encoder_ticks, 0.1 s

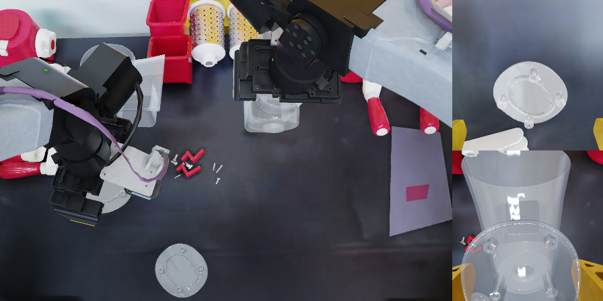R joints 43 102 93 -67 8 42, 294 -62 178, 27 6 -96, 1 -100 -6, 70. L joints -31 90 52 -54 0 72, 209 185 54, -2 1 -100, -97 23 2, 92. Camera -14 4 726, 37 0 -93, 1 -100 0
2541,3212,3106,1287,2141,2531,70,1693,3068,2643,1434,2046,2869,92

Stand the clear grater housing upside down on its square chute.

2544,3218,3081,1275,2162,2536,58,1693,3068,2643,1434,2046,2868,93
